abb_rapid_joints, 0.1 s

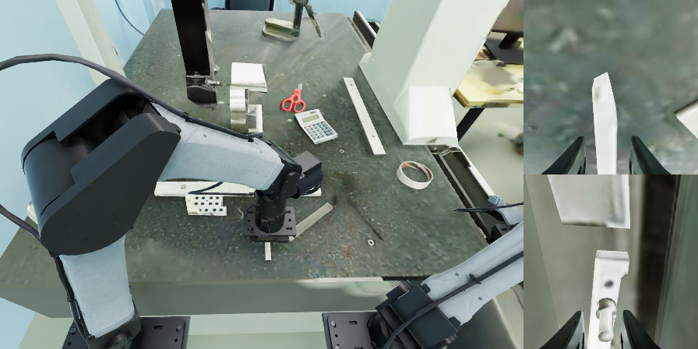R joints -64 127 81 -45 0 -64, 170 -581 -38, 0 1 -100, -1 -100 -1, 25. L joints -54 107 65 -48 0 -54, 186 -26 16, -1 0 -100, 0 -100 0, 30. Camera -84 5 559, 65 -3 -76, -3 -100 2
T_ROB_R: MoveAbsJ [-64.0,126.6,81.3,-45.2,0.1,-63.8], vmax, fine, tool0;
T_ROB_R: g_MoveTo 24.6;
T_ROB_L: MoveAbsJ [-54.1,106.7,64.7,-48.4,0.1,-53.8], vmax, fine, tool0;
T_ROB_L: g_MoveTo 29.6;

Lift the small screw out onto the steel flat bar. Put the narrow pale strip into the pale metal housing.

T_ROB_R: g_MoveTo 22.4;
T_ROB_L: g_MoveTo 27.4;
